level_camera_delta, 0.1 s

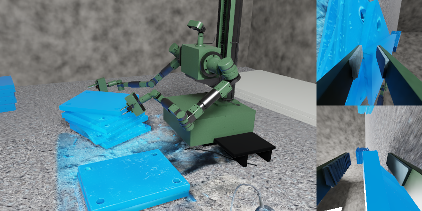R -609 733 2400, -85 18 -49, 15 98 9, 70. L -247 713 1833, -78 57 27, -54 -82 18, 26. Camera 965, 0 34 94, 100 0 0

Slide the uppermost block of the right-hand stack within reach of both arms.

R495501495500500500498 L504506504501501508515
